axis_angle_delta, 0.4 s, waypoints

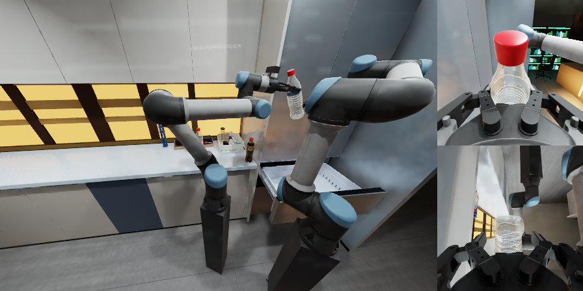R 388 -116 491, -37 83 -41, -91 -41 -2, 85. L 352 -38 597, 45 -88 -16, -89 -46 0, 57. Camera -460 52 666, 81 32 -49, 37 -93 0

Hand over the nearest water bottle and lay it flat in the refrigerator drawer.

right position: -2.7 5.7 4.6; rotation: -0.49 -0.84 0.24 0.2
left position: 0.0 0.0 0.0; rotation: -0.57 0.01 0.82 0.1; gripper: 1.7
